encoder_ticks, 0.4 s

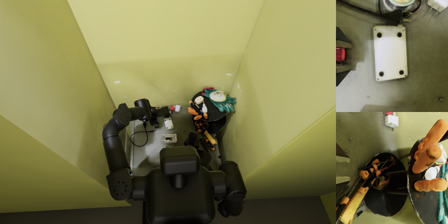R joints 13 -11 30 -144 -43 46 -83, 345 -132 132, 76 -32 -57, -38 -92 0, 23. L joints -104 18 -140 -76 75 24 -29, 516 101 26, 4 -25 -97, -99 -13 -1, 28. Camera -171 35 1303, 53 -1 -85, -5 -100 -2
2201,1922,2391,409,1558,2574,1105,23,869,2247,452,1179,2901,2318,1714,28

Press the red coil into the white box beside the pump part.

2201,1922,2391,409,1558,2574,1105,24,781,2282,476,1048,3014,2434,1801,0
